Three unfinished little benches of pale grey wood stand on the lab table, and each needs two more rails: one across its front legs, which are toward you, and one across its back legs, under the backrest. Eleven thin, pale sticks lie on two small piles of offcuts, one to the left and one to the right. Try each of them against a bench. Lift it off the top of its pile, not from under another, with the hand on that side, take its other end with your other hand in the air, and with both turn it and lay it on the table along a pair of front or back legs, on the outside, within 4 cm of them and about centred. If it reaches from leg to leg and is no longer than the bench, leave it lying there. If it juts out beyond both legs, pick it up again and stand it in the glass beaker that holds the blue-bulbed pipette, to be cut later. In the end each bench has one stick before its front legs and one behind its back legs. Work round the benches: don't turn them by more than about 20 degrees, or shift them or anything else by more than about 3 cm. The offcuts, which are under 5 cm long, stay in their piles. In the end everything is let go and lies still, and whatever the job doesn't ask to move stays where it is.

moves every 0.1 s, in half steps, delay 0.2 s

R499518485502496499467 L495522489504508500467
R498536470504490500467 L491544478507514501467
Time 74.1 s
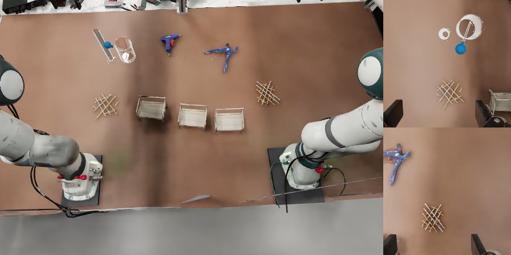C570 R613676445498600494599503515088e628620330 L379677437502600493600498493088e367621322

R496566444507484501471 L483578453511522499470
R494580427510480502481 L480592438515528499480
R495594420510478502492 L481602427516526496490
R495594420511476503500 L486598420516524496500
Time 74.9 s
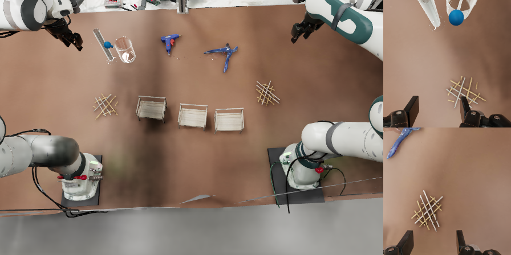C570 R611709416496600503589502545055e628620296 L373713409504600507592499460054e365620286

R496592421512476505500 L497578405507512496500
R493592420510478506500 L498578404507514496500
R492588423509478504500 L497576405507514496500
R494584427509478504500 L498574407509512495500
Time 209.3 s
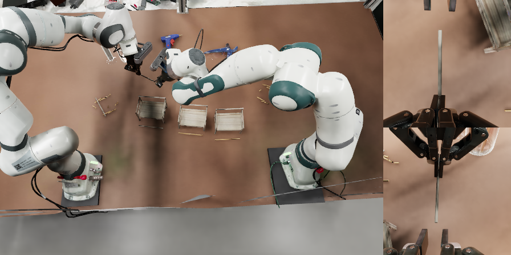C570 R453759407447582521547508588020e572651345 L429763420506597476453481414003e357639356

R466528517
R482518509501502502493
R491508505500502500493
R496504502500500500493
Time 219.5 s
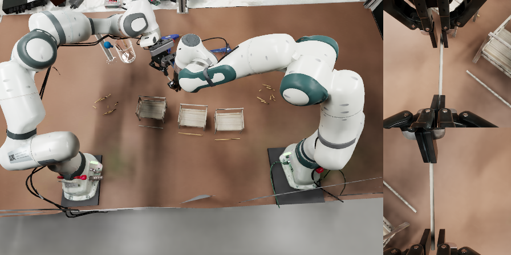C570 R480765398482598497580517557013e581642345 L465762418527582449419490442003e366664375

R496502502500500500487
R517508494497486504491 L511508486496486505497
R540516486493474508500 L520514469493474508497
R574526474485456514500 L546526445488454513497
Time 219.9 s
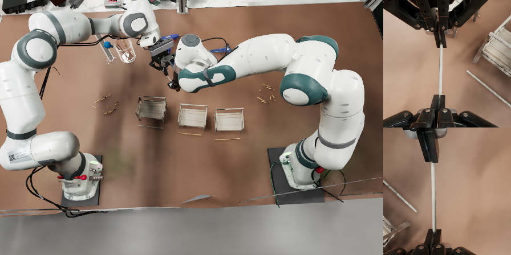C570 R482766397481598494576518563004e584641347 L466763416528581448423487437003e366663374

R593532466482442518500 L558530428483440515497
R603536463478434518497 L568536414480434514497
R600536467476432514497 L570538413480432513497
R582540467476440510497 L562544415481440507497
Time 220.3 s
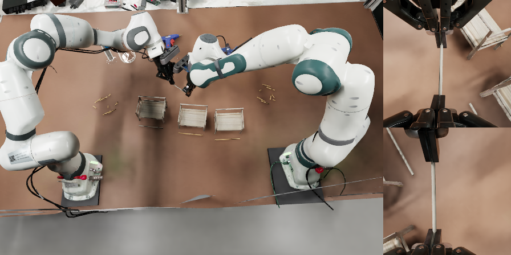C570 R499772391477594475545532583004e591639352 L477769403540578452454472416003e366660373

R565546465479450506497 L553552419485450505497
R532548466488472504497 L526556437490470503497
R512544471496488500497 L510554457496488502497
R499528485 L498536479
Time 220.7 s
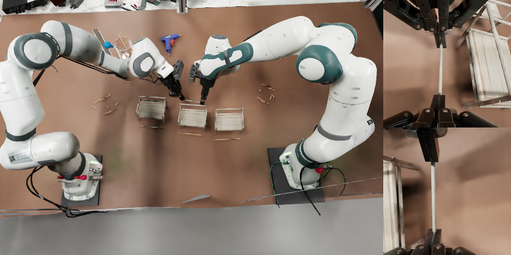C570 R514781382486588454512547587004e595642360 L489779387553575460488460409003e369659372

R498514492 L499524489
L499510498
L499508498
L500506500
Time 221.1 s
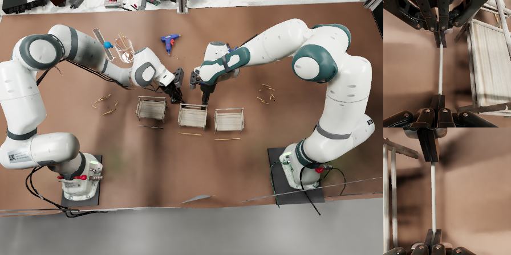C570 R514786380487588454510547588004e594645362 L489783384553575460489459409003e370661373

L500506500
L500506500
L500506500
L499506498
L499504498
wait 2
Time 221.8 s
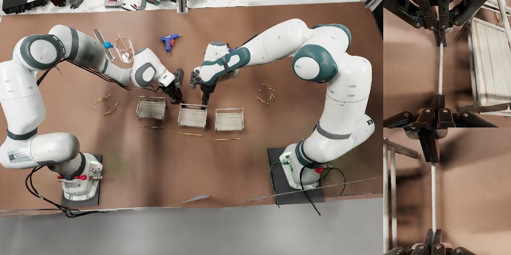C570 R514786380486588454510547588004e594644362 L488784384553575460489459409003e370661374

hold
R500498500500500500514 L500500500500500500514
R500498500500500500508 L500498500500500500508
R503486505500500500506 L502486508500500500507
R506480508 L503472519
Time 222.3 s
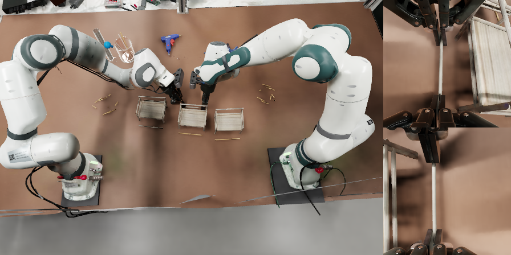C570 R513785381486588455510547588015e595644361 L488784383552575460489459409013e370661373

R517452520504500498500 L492444524504500503500
R527430527508500498500 L481424528509502504500
R550416519521500496500 L455406518520506512500
R568416510531500495500 L435406504527506518500
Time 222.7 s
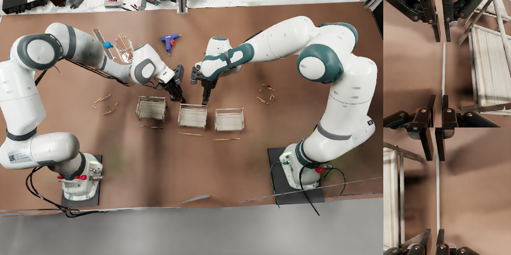C570 R516775385486589457510544589011e599638355 L487775389551577463489463408011e369653368

R577418501538500494540 L424408492531506522540
R577418501538500494540 L424410492533504521540
R572422504535500493540 L428416494531502522540
R570426505533500494540 L436420494527502518540
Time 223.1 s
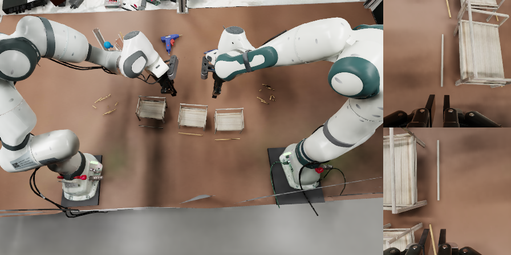C570 R530756387489597480511521597025e610624335 L474756390538590480488483402023e370633346

R539460502519500497540 L458454492515502512540
R525476501513502498540 L465480493507500510540
R506496504504502500535 L482486496505500504538
R520480503511500499525 L483468497512502505529
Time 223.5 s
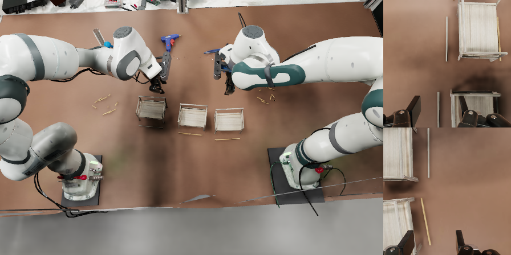C570 R540745388491600497512504599068e620619316 L463745389527596493489496401063e381621314

R515486499508500498516 L492478493508500503520
R509492500504500498506 L488494499502500499511
R498504501 L496506500
R497504504
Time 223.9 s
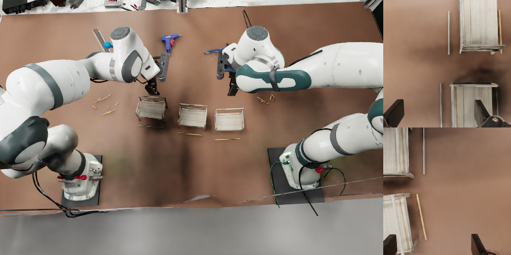C570 R543742388492600501511500599088e622618313 L461742388525597498489501401088e390622300

hold
hold
hold
hold
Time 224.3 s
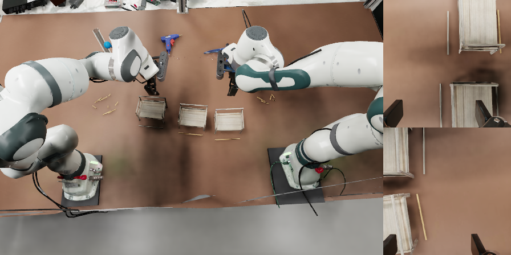C570 R543743388492600501511500599088e621618313 L461742389526597497488500401088e389621301

hold
hold
hold
hold
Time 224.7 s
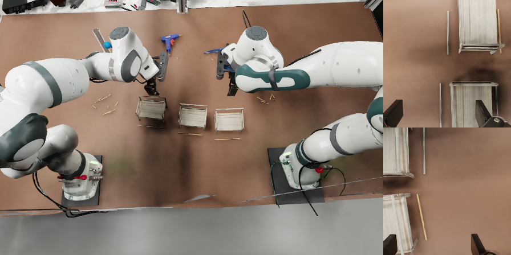C570 R543743388492600501511500599088e621618314 L461742389526597497488500401088e389622301

hold
hold
hold
hold
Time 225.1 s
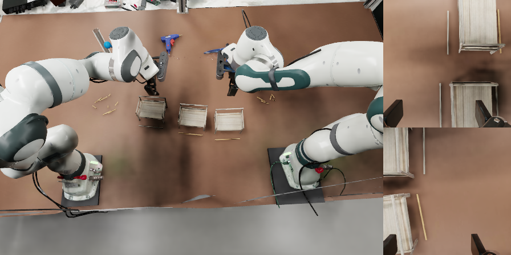C570 R543743388492600501511500599088e621618314 L461742389526597497488500401088e390622301

hold
hold
hold
hold
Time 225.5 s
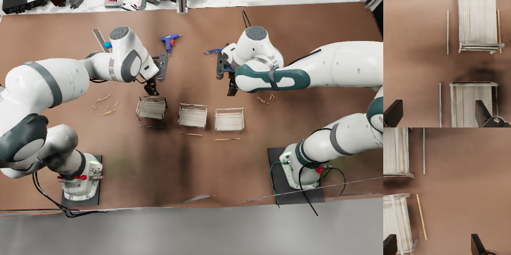C570 R543743388492600501511500599088e621618314 L461742389526597497488500401088e390622301

done
